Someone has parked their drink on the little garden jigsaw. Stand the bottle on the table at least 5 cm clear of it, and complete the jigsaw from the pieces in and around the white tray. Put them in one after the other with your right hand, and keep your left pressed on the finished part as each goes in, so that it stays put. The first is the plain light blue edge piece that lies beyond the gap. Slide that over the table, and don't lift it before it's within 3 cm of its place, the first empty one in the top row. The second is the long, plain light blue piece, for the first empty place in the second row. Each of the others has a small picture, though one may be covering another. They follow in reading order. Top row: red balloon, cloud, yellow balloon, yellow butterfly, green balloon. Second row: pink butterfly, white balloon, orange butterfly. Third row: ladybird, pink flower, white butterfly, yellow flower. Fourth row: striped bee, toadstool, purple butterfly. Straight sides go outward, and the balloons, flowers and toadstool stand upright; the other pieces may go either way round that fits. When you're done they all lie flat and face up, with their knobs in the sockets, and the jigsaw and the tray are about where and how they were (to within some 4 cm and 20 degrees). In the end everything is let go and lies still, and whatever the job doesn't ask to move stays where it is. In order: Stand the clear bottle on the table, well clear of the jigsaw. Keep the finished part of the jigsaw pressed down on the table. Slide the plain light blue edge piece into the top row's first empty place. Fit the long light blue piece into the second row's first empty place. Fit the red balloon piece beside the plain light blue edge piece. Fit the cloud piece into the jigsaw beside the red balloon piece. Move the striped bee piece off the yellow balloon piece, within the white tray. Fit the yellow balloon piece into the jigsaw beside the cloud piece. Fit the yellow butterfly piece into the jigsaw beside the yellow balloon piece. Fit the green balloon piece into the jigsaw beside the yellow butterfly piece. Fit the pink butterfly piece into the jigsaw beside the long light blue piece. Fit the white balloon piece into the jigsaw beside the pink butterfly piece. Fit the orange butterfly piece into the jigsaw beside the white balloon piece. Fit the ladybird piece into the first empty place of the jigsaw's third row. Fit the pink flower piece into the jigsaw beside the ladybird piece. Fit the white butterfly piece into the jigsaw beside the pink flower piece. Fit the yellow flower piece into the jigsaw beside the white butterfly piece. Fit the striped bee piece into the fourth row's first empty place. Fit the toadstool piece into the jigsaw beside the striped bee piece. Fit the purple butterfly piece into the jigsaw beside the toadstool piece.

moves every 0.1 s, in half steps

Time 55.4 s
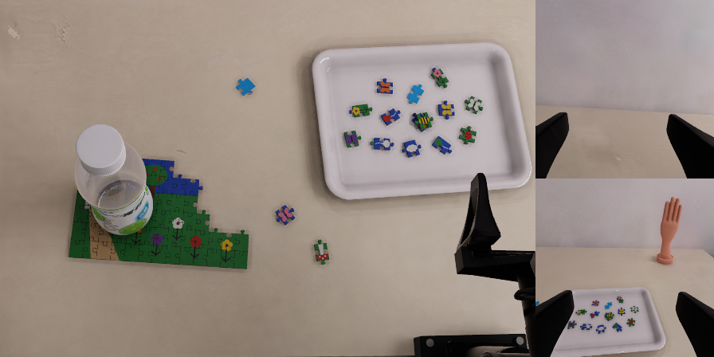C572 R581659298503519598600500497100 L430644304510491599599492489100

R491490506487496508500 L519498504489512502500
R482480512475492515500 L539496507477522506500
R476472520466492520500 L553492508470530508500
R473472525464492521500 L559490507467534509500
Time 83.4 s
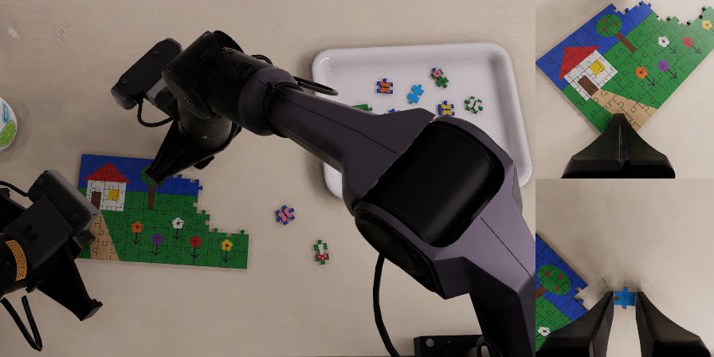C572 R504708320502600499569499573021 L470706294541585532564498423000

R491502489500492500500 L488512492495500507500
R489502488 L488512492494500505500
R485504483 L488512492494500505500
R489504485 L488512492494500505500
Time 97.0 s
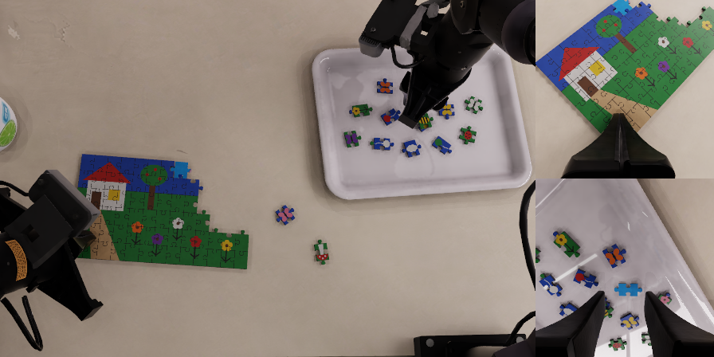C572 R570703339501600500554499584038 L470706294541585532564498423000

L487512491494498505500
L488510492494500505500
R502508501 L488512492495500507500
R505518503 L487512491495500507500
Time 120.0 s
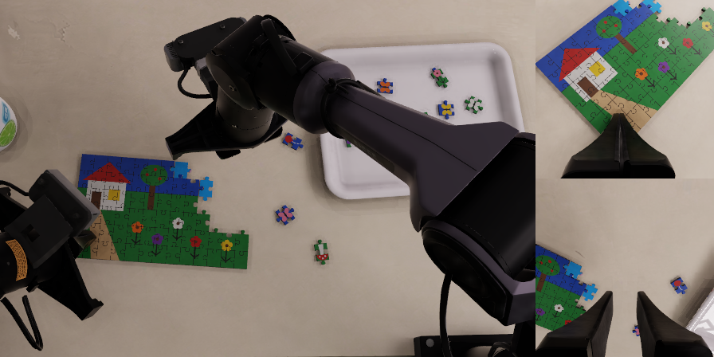C572 R515696318501600500590499543023 L471706294541585532564498423000

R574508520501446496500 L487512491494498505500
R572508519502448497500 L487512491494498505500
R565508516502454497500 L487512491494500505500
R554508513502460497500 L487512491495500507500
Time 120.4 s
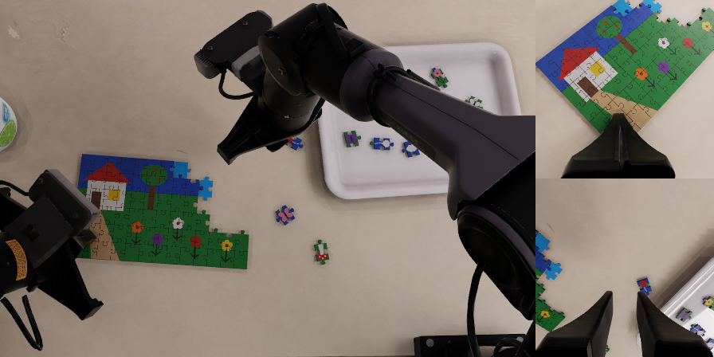C572 R525696322501600500576500565023 L471706294542585532564498423000

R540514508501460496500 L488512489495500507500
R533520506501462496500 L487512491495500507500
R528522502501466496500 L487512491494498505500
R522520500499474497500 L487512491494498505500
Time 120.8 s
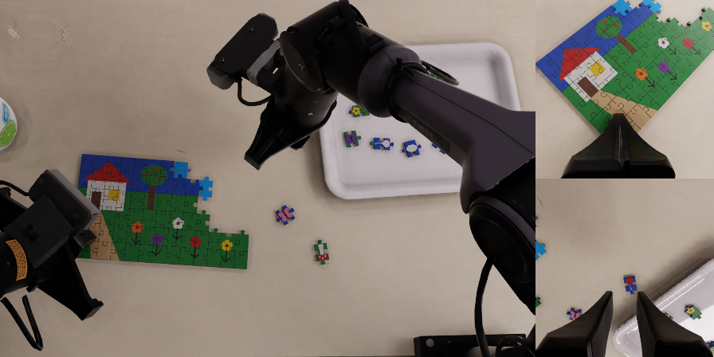C572 R529697323500600501563499577023 L471706294541585532564498423000

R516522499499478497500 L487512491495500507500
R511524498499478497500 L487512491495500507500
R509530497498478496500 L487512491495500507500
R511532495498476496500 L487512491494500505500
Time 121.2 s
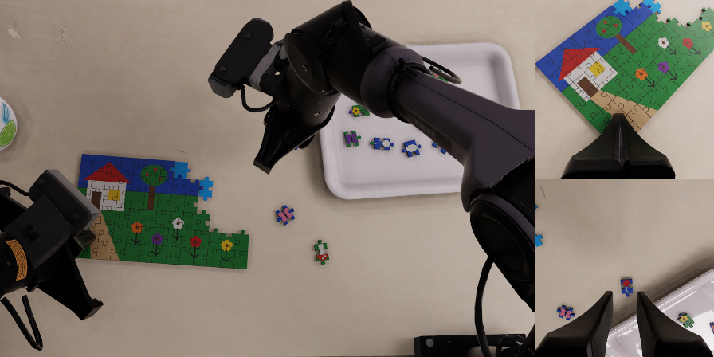C572 R530698324500600502554499584023 L471706294542585532564498423000

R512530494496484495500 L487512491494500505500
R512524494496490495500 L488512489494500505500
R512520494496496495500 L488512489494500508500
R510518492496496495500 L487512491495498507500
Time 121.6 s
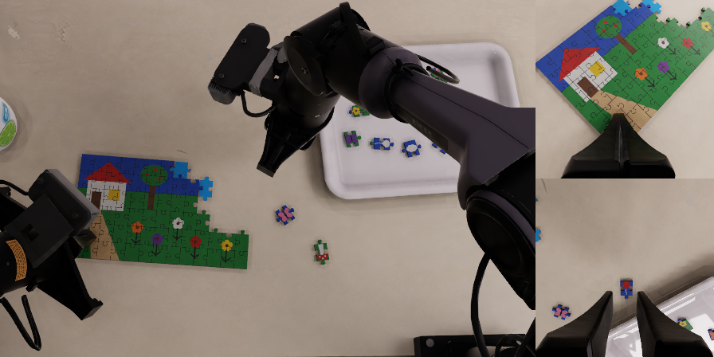C572 R530699324500600502551499586023 L471706294542585532564498423000

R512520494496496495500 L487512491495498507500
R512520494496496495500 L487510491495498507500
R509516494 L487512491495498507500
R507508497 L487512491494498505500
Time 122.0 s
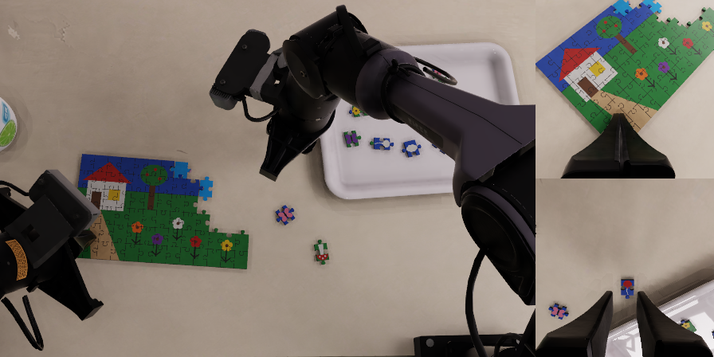C572 R531702323502600500549499587023 L471706294541585532564498423000

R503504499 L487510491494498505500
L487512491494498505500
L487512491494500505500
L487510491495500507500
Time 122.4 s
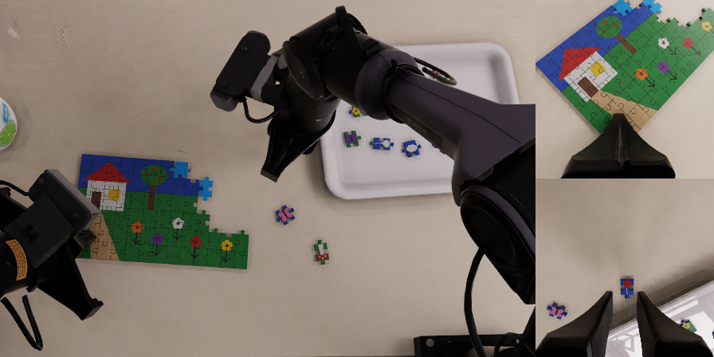C572 R531702323502600500549499587023 L471706294542585532564498423000

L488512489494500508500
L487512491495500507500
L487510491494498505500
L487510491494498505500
